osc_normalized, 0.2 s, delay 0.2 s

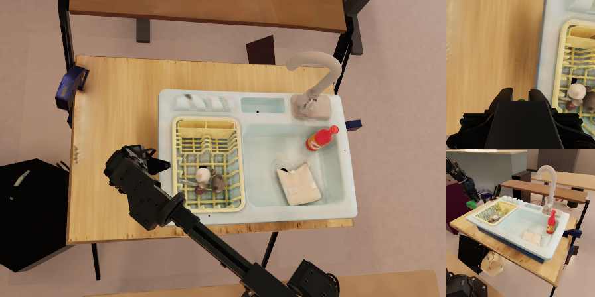R 302 237 123, 26 -15 -96, 5 -99 16, 17. Camera 158 244 775, 25 -22 -94, -10 -97 20

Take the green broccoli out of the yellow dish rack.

[-0.077, 0.132, -0.086, -0.014, 0.195, 0.105, 1.00]
